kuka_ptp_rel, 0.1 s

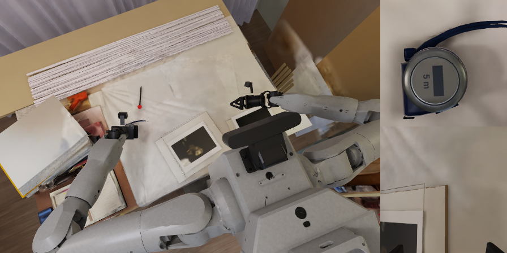R joints -13 -77 52 123 -112 -16 -7, 403 -188 134, 40 68 -61, 14 -70 -70, 53. L joints 52 82 -87 -109 84 37 -12, 479 402 79, 35 -14 -92, -36 -93 0, 88. Camera 94 198 1228, 24 -10 -97, -36 -93 1

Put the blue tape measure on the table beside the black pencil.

R: GRIP(53.9)
L: PTP_REL {A1 -0.33, A2 -1.11, A3 -0.18, A4 1.48, A5 0.28, A6 -0.59, A7 -0.36}
L: GRIP(89.8)
